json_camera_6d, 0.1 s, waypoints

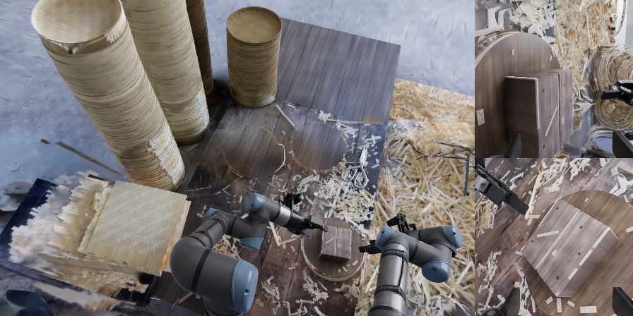R 478 332 1374, -67 27 69, 70 -10 71, 88. L 319 288 1420, 85 41 33, 49 -37 -79, 88. Camera 1502, 0 -53 -85
{"right": {"position": [0.478, 0.332, 1.374], "rotation": [-0.258, -0.959, 0.120, 0.696, -0.098, 0.711], "gripper": 0.088}, "left": {"position": [0.319, 0.288, 1.420], "rotation": [0.202, -0.830, 0.520, 0.492, -0.373, -0.787], "gripper": 0.088}}

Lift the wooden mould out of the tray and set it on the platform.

{"right": {"position": [0.466, 0.322, 1.391], "rotation": [-0.012, -0.951, 0.308, 0.639, 0.230, 0.734], "gripper": 0.088}, "left": {"position": [0.319, 0.289, 1.420], "rotation": [0.203, -0.836, 0.510, 0.496, -0.362, -0.789], "gripper": 0.088}}
